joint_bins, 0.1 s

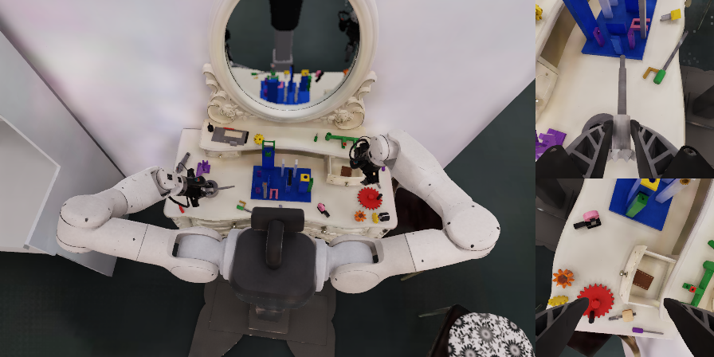R joints -107 26 106 -112 26 9 63, 387 -307 232, 20 10 -98, 94 28 21, 82. L joints 97 25 -63 -119 -51 -4 -27, 333 271 111, 29 -50 -82, -95 -25 -19, 18. Camera -199 12 1242, 47 2 -88, 6 -100 1

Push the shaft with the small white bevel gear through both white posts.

128 128 128 128 128 128 128 255 124 129 123 120 130 131 137 0
